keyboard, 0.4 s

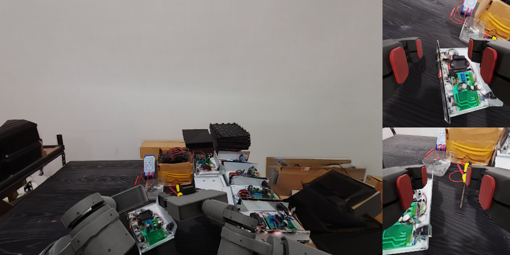R -65 507 681, -41 45 79, 90 6 43, 94. L -237 498 598, -14 62 77, 92 -21 33, 106. Base. Camera 606, 1 28 96, 100 -3 0

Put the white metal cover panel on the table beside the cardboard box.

R> d2 r3 w1 z12 L> a1 r4 w3
